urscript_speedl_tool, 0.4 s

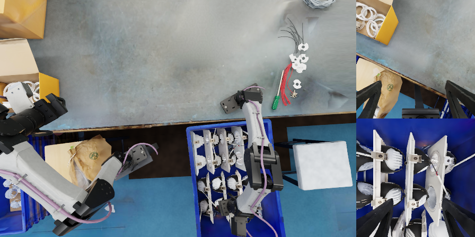R 233 934 -399, 1 94 -34, -98 -6 -17, 66. L -446 545 72, -22 88 42, 87 -2 49, 90. Camera 1179, -4 100 7, 100 4 0

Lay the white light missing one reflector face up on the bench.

speedl(in_tool([-0.005, 0.098, 0.057, 0.08, 0.05, 0.14]), a=5) # right
rq_move(67) # right
speedl(in_tool([0.000, 0.000, 0.000, 0.00, 0.00, 0.00]), a=5) # left
rq_move(0) # left
